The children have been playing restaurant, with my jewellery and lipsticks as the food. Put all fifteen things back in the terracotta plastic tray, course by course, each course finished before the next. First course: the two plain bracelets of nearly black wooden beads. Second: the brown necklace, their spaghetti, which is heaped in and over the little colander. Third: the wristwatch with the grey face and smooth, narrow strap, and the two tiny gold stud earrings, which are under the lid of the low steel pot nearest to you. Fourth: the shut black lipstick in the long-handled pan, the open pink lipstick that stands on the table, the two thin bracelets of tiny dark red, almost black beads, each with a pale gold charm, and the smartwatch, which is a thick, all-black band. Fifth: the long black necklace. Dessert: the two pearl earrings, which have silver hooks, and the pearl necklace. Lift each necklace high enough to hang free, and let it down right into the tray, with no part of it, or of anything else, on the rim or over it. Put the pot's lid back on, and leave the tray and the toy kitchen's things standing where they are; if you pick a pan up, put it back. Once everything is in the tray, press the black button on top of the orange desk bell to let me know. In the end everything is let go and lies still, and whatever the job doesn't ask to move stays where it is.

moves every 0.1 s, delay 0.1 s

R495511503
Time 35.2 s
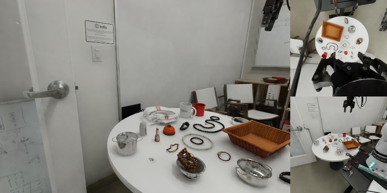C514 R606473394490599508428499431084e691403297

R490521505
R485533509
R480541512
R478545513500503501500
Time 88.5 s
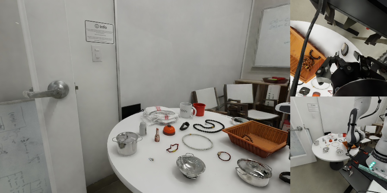C514 R624584351501600500475500403058e644417334

R494507505
R494507505
R495507504
R497506503
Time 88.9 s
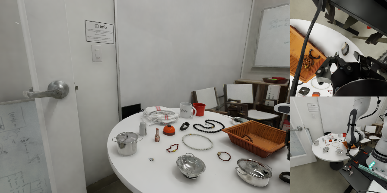C514 R623585352500600500475500403058e643417335

R498504501
hold
hold
R500498500
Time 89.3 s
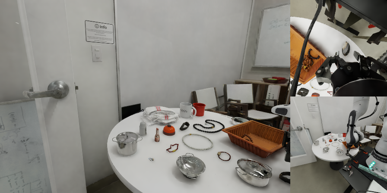C514 R622587352500600499476499403058e642419337

R500497500
R500497500
R500497500
R500497500
R500497500
R500497500
R501498499
R501498499
R502499498
R502499498
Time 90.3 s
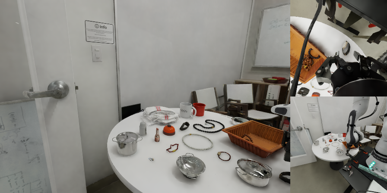C514 R622586353500600500475500403058e642419337

R502499498
R502499498
R502499498
hold
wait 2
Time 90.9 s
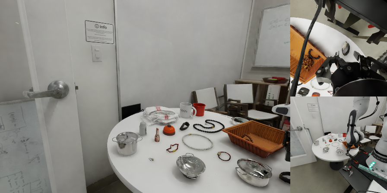C514 R622586352500600500475500403058e643419337

R500508499500502499500
R501513498500504499500
R502518497500505499500
R502519498500505500500
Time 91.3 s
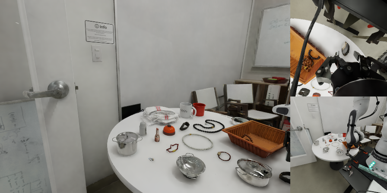C514 R622586352500600499474500403058e643419337

R501520500500504500500
R499520501
R497520502
R495520503
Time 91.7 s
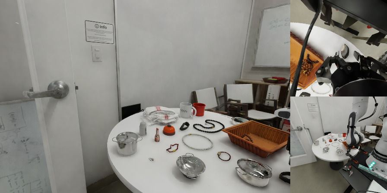C514 R624589350501600499471499404058e640421339

R495521504
R495520504501502501500
R496517503
R496514503
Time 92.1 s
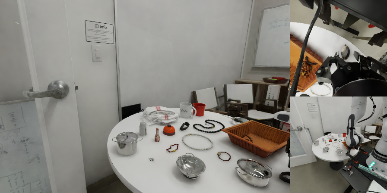C514 R624592350501600499470500405058e638424341

R496512503
R495510503
R495509503
R496508503
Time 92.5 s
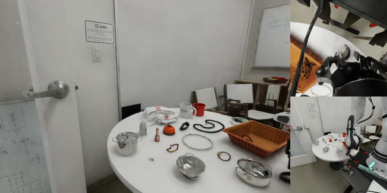C514 R624593351501600500469500405058e636426342

R498507502500501500460
R500504502500501500460
R501501501500501500460
R501499501500500500460
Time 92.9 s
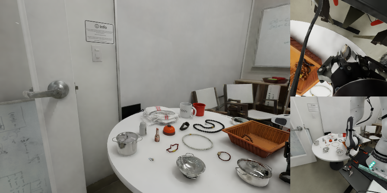C514 R623596351500600500469500405041e635428344

R501498500500500500463
R501498500500499500464
R501498500500499500464
R501498500500499500464
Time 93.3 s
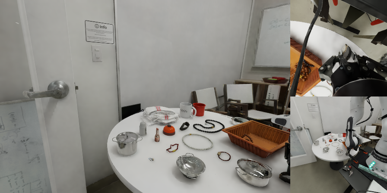C514 R623596351500600500468500405035e635428344

R501498500
R501498500
R501498500
R501498500
R501498500
R501498500
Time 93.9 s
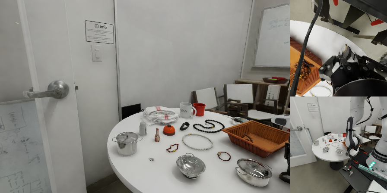C514 R623596351500600500469500405035e635428344

R501498500
R501498500
R501498500
hold
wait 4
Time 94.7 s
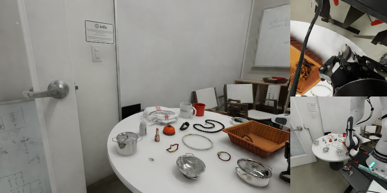C514 R623595351500600500469500405035e636428344

hold
R500488500
R500477500
R501459501
R502445503500502499490
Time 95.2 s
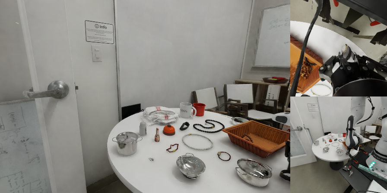C514 R623593351500600500469500405035e638425342

R507444513500504500490
R511448521500506500490
R517459530500507500490
R521468536500508500490
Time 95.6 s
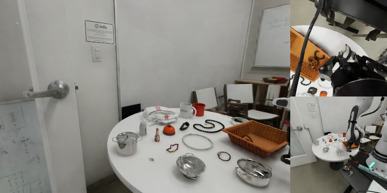C514 R624579356500600499464499407035e650413331

R522477539500508500490
R521482540500508500490
R520487542500508499490
R519489546500508499490
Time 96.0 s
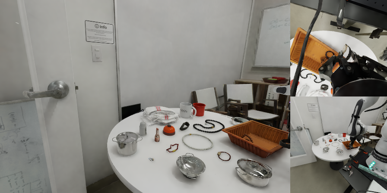C514 R630572365500600500457500410035e659408327

R518492549500508499490
R519494550500508499490
R519497551499507499490
R520500551499507499490
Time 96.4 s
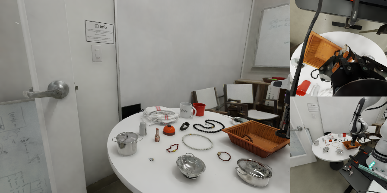C514 R636568378499600500447500415035e663407328

R521505552499507498490
R521510552499508498490
R520518551499508498490
R519524551499508498490
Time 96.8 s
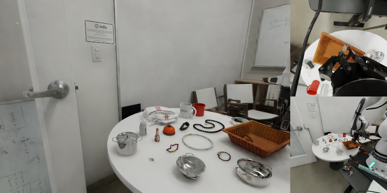C514 R642567391498600500441499420035e664408332

R517534546499508498490
R514542542498508498490
R508549530498506498490
R502551522499504498490
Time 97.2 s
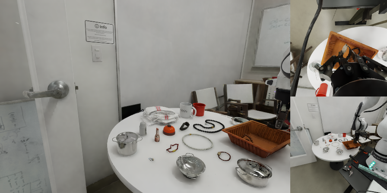C514 R648572402499600500434499425035e662413341

R499548516
R497536513
R497531512
R498526512
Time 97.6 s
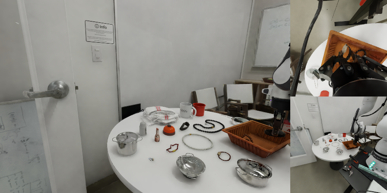C514 R649583404500600498432499427035e659420351

R498524512
R499523511
R499523511
R499522510
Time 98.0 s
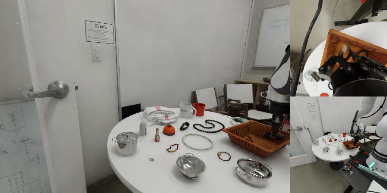C514 R649586404500600498432499427035e658423354

R499522510
R499521509
R499519509
R498516509
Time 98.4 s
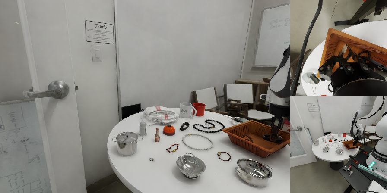C514 R649589404500600498432499427035e658425357

R498514509
R498512509
R499511509
R499511509
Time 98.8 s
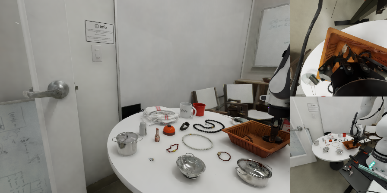C514 R649591405500600498432499427035e657427358

R499511508
R499510507
R499508504501500500514
R500505503500500500513
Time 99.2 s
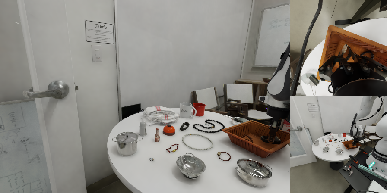C514 R648593406500600499432500427035e657428359

R500501501500500500513
R500498501500500500508
R500497500
R500497499
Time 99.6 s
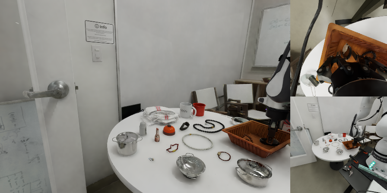C514 R648594407500600499432500427048e656430361

R500497498
R500497498
R500497498
R500497498
R500497498
R500497498
R501498498
R501498497
R501499497
R501499497
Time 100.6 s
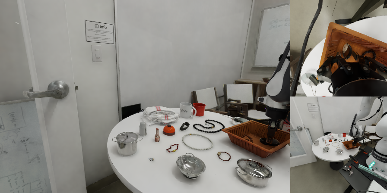C514 R648593407500600500432500427048e656429360

R501499498
R500500498
hold
hold
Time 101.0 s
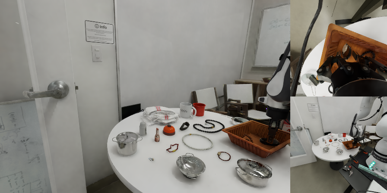C514 R648593407500600499432500427048e657429360

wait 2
R500488500
R500476500
R497460498
R494448494
R484454484
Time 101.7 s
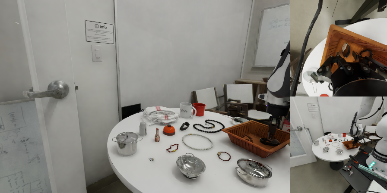C514 R648588407500600499432499427048e657425356

R475465475
R469478468
R468487465
R469492467500501499484
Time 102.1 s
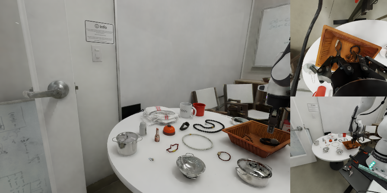C514 R639577400499600499433499426048e656417344

R470493469501501499484
R470493472501501499487
R469493473
R468494473
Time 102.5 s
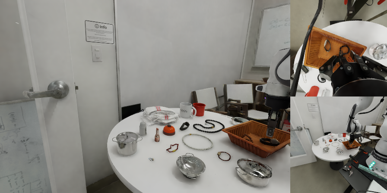C514 R629576389500600497433498426032e653414338

R467494473502502499500
R467495473502502499500
R467496474503502499500
R467497474503502500500
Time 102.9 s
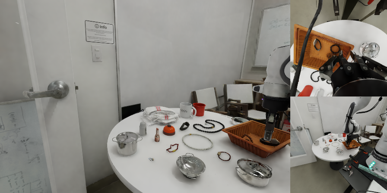C514 R618574379500600497433498426032e650413332

R467498475502502500500
R466499476
R465500476
R464501475
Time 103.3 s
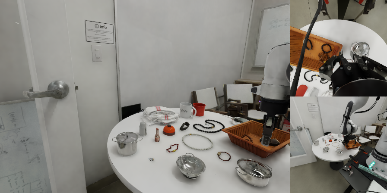C514 R609574370500600497433498426032e647413328

R465502478
R470502485
R473504490
R477506493
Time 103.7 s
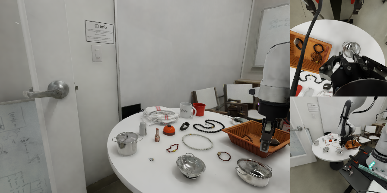C514 R600573361500600498433498426032e644413324

R479508495
R481509496
R482510498
R483510499
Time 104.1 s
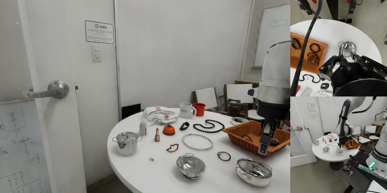C514 R596573357500600498432498426032e643413322

R486510502
R487511502
R487513502
R486514502
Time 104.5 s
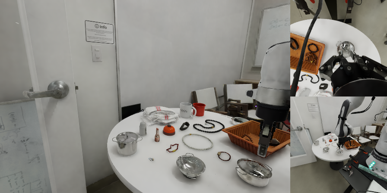C514 R595574356500600498432498426032e642413322

R487513503
R488512504
R489510505
R490509506503501500500
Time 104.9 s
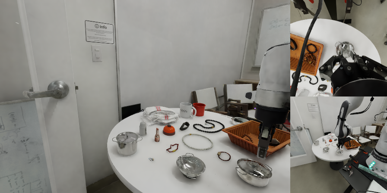C514 R594575355501600497433498426032e641414322

R490508506503501500500
R490508506503501501500
R492507507
R496506506
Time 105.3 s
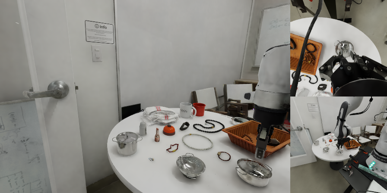C514 R592576355500600498432499426032e639415322

R498504503
R499501502
hold
R501498500
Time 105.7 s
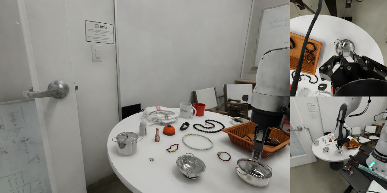C514 R591578356500600500432500427032e637417323

R501498500
R501498499
R501498499
R501498499
R501498499
R501498499
R501498499
R501498499
R501498499
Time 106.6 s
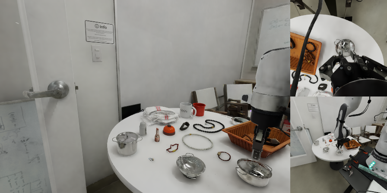C514 R591578356500600500432500427032e637417323

R501498499
R502498499
R502499499
R502499499
R502500499
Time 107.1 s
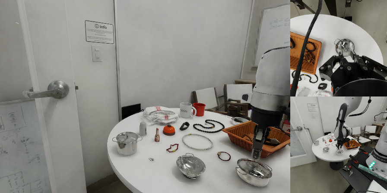C514 R591578356500600500432500427032e637416323

hold
hold
hold
R500507500
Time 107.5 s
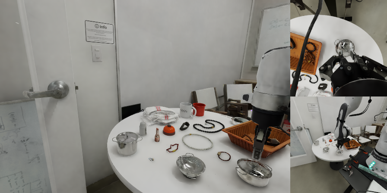C514 R591578356500600500432500427032e638416323

R499512499
R499516499
R499519500
R499520502
R498520502
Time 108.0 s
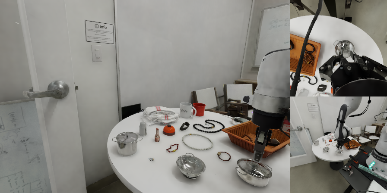C514 R592579355500600499432499427032e637417324

R497520503
R496519504
R495518504
R494515505
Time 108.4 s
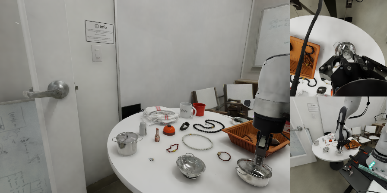C514 R593582354500600499432500427032e635419326

R493513505
R493511505
R493510505
R494509505
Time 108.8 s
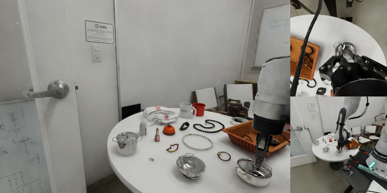C514 R593584354500600499432500427032e633420326

R494509505
R495509504500501500467
R497507502500501500467
R498504501500500500470
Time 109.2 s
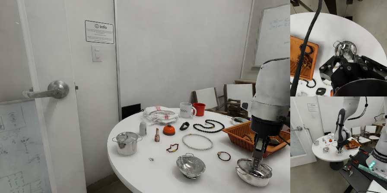C514 R592585355500600500432500427025e632421327

R499501500500500500479
R500500499500500500485
R501500499500500499485
R501500499500500499485
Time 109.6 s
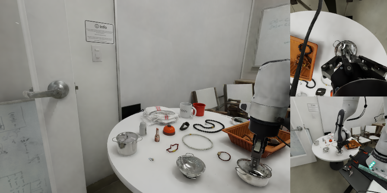C514 R591586356500600500432500427015e631422327

hold
hold
hold
hold
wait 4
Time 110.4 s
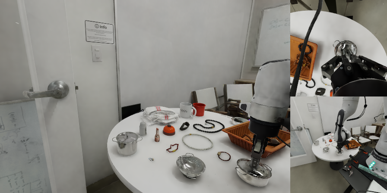C514 R591586356500600500432500426015e631422327

hold
hold
hold
hold
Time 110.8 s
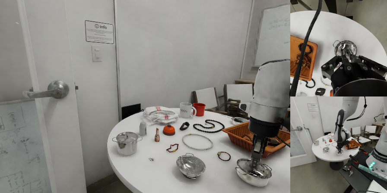C514 R591586356500600500432500426015e631422327

R500488498
R498476497
R488463488
R477452479
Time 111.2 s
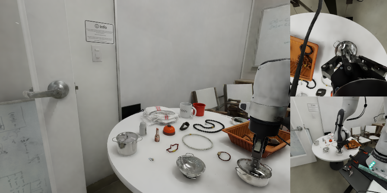C514 R591585355502600499431501427015e632421325

R468454471
R465461467
R465476467
R466488469
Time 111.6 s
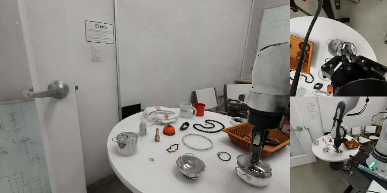C514 R582575347502600499431500427015e635416317

R468502472
R468512474
R472526480
R476535485
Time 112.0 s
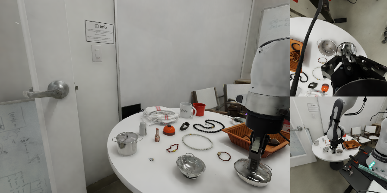C514 R574575337502600499431500427015e633417312

R482531492
R485530498
R487527500501500504490
R488523501500500504490
